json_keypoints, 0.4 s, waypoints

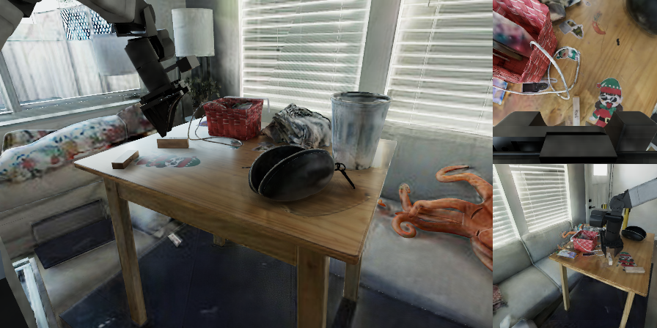R 413 188 46, 28 -30 -91, -71 -70 1, 41. Camera 105 -440 244, 62 67 -40, 73 -68 -1
{"arm": {"points": [379.6, 223.7, 155.1, 435.1, 209.3, 45.4, 391.6, 166.1, 46.1]}}

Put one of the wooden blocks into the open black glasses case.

{"arm": {"points": [390.0, 210.1, 138.0, 445.2, 195.7, 28.2, 402.7, 152.3, 29.3]}}
